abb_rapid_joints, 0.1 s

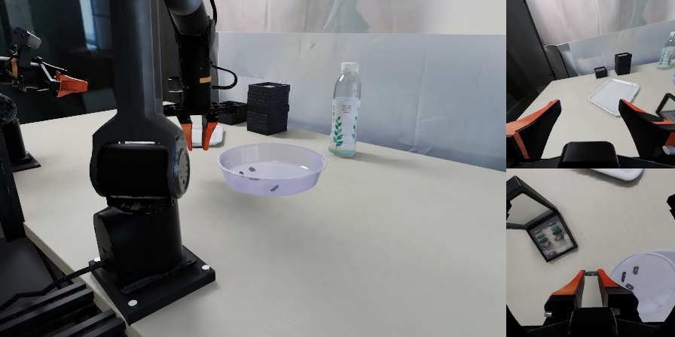R joints 46 103 -63 6 50 -26, 259 -69 71, 3 11 -99, 88 -47 -3, 26. L joints -2 0 -1 3 16 6, 170 294 177, 98 3 -21, -1 -98 -17, 100. Camera -194 -637 289, 69 63 -36, 67 -74 0
T_ROB_R: MoveAbsJ [45.6,103.0,-63.4,5.9,50.4,-26.3], vmax, fine, tool0;
T_ROB_R: g_MoveTo 25.9;
T_ROB_L: MoveAbsJ [-1.7,0.3,-0.8,2.9,15.7,6.0], vmax, fine, tool0;
T_ROB_L: g_MoveTo 99.7;

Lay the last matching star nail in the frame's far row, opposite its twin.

T_ROB_R: MoveAbsJ [53.2,104.3,-63.9,8.9,47.3,-41.0], vmax, fine, tool0;
T_ROB_R: g_MoveTo 22.7;
T_ROB_L: g_MoveTo 99.8;
